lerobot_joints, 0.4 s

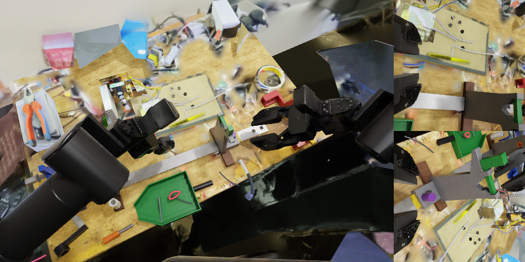R joints -16 -62 31 -104 -31 19 46, 439 -201 90, 26 72 -64, 94 -34 0, 41. L joints -46 36 -55 -120 15 75 -30, 479 47 113, 37 -40 -84, -91 -34 -24, 29. Camera 157 24 823, 40 -9 -91, -21 -98 0
{"right_j1.pos": -15.9, "right_j2.pos": -61.6, "right_j3.pos": 31.0, "right_j4.pos": -103.6, "right_j5.pos": -30.8, "right_j6.pos": 18.9, "right_j7.pos": 45.6, "right_grip.pos": 50, "left_j1.pos": -45.7, "left_j2.pos": 35.6, "left_j3.pos": -54.7, "left_j4.pos": -119.6, "left_j5.pos": 14.7, "left_j6.pos": 74.7, "left_j7.pos": -30.4, "left_grip.pos": 36}

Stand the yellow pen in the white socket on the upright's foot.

{"right_j1.pos": -15.9, "right_j2.pos": -61.6, "right_j3.pos": 31.0, "right_j4.pos": -103.6, "right_j5.pos": -30.8, "right_j6.pos": 18.9, "right_j7.pos": 45.6, "right_grip.pos": 49, "left_j1.pos": -54.3, "left_j2.pos": 30.5, "left_j3.pos": -60.5, "left_j4.pos": -101.5, "left_j5.pos": 15.1, "left_j6.pos": 64.3, "left_j7.pos": -40.6, "left_grip.pos": 36}
